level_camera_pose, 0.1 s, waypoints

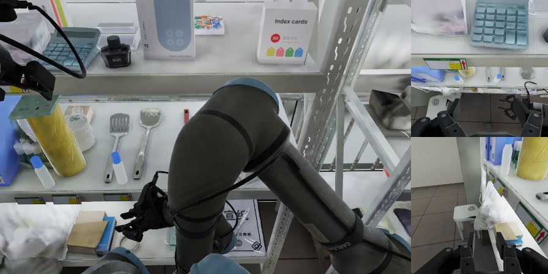R -244 761 461, -87 49 11, 15 3 99, 39. L -351 325 475, -4 87 49, 100 2 5, 87. Camera 1228, 0 67 74, 100 0 0
R439690365413549511515503599039 L412581369496587549600502505087

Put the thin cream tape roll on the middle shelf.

R443707350412547500501503600040
